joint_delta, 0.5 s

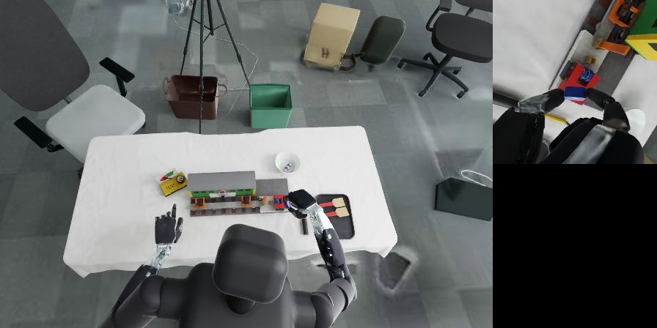R joints -29 -39 11 -108 48 -12 54, 371 -165 124, 25 29 -92, 73 57 38, 25, tips 17 17 127, 21 73 147, 6 39 86, -11 34 83, -29 33 81. L joints 15 28 -16 -129 -79 33 -3, 296 264 161, 83 13 -55, 52 20 83, 55, tips -35 -3 127, -37 80 145, -11 34 85, 6 36 82, 22 39 80. Camera -10 -12 1197, 46 2 -89, 7 -100 2

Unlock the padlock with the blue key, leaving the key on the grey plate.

R442466506604330622506475t500500500 L500500500500500500500505t500501500i500500500r500500500
